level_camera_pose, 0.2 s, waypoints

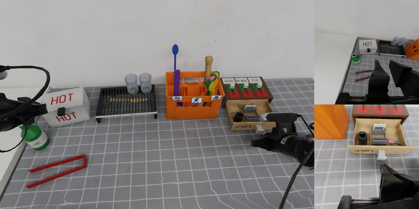R 340 558 332, 1 78 63, 100 -1 0, 0. L -300 312 273, -9 67 74, 99 0 12, 30. Camera 589, -3 75 66, 100 3 0
R585639333501578563600499500000 L425578318491567574599500512030

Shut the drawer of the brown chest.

R584640335500576564600500500000
